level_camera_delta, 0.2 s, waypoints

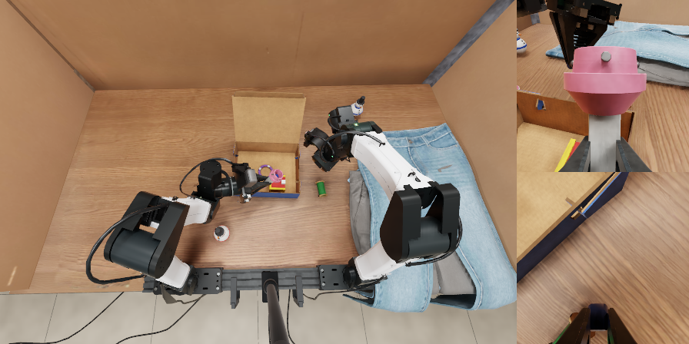R 190 723 324, -21 96 16, 70 4 71, 10. L 18 692 239, 96 18 20, 20 0 -98, 16. Camera 826, -1 93 36, 100 1 0

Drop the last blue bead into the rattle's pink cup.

R447444472508451511490 L500500500500500500484
